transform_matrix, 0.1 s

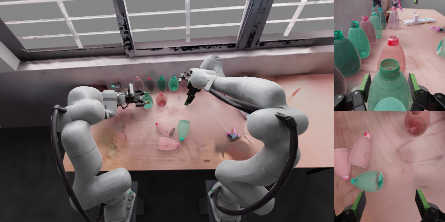R 539 -108 199, -14 38 -91, 94 -24 -25, 88. L 628 146 97, 15 -96 -23, -99 -16 5, 69. Camera -107 8 1219, 49 1 -87, -1 -100 -2
right matrix: 0.317 0.938 -0.139 0.539 0.891 -0.245 0.383 -0.108 0.326 -0.245 -0.913 0.199; gripper: 0.088
left matrix: 0.082 -0.986 0.147 0.628 -0.215 -0.162 -0.963 0.146 0.973 0.047 -0.225 0.097; gripper: 0.069

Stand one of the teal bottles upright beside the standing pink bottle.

right matrix: 0.317 0.938 -0.139 0.539 0.890 -0.243 0.385 -0.108 0.327 -0.246 -0.912 0.199
left matrix: 0.053 -0.984 0.172 0.640 -0.169 -0.178 -0.969 0.143 0.984 0.022 -0.176 0.094; gripper: 0.029
